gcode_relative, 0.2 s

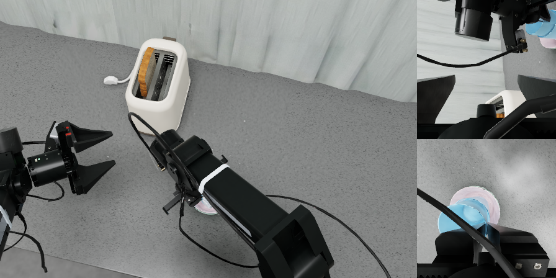R 318 20 128, 9 -10 -99, -69 71 -13, 3. L 340 204 287, 50 -84 -23, -34 6 -94, 83. Camera 64 -4 991, 41 2 -91, 9 -100 2

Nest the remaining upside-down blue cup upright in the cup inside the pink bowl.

T1 G91 G1 X-0.9 Y1.3 Z2.3 A0.0 B0.0 C0.0 S0.0
T2 G91 G1 X0.0 Y0.0 Z0.0 A0.0 B0.0 C0.0 S83.8
